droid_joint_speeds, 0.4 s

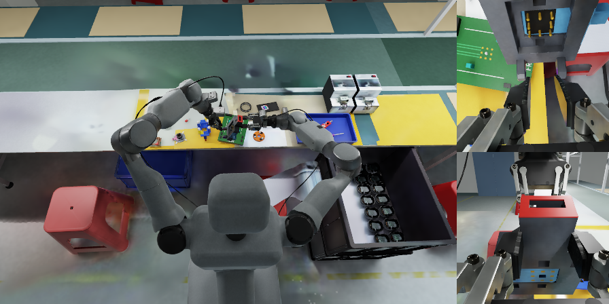R joints -150 -45 94 69 101 23 -69, 553 -32 242, 1 100 -1, 100 -1 0, 40. L joints 111 71 -65 -75 -83 15 60, 554 51 196, 1 -38 -92, -100 -1 -1, 23. Camera -160 26 1257, 47 -1 -88, -2 -100 0

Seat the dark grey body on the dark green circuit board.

[0.00, 0.00, 0.00, 0.00, 0.00, 0.00, 0.00, 0.73, 0.03, 0.01, 0.00, 0.00, -0.01, -0.01, -0.03, 0.36]
